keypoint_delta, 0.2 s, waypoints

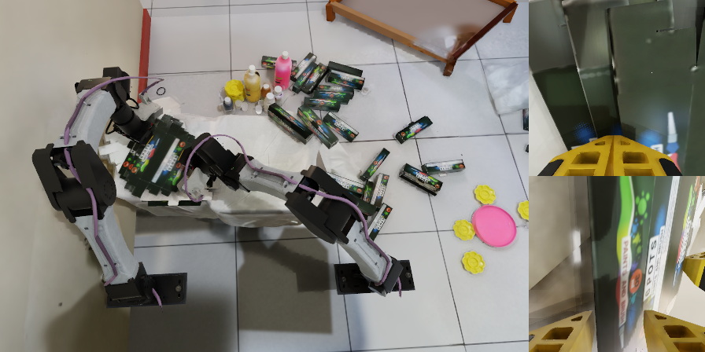R -224 819 309, -74 61 29, -57 -80 21, 32. L -363 813 382, 4 100 -3, 88 -5 -47, 0. Camera 846, 0 95 31, 100 0 0

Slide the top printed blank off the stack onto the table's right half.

R514492498459444519492468507 L500505499501500500501500500
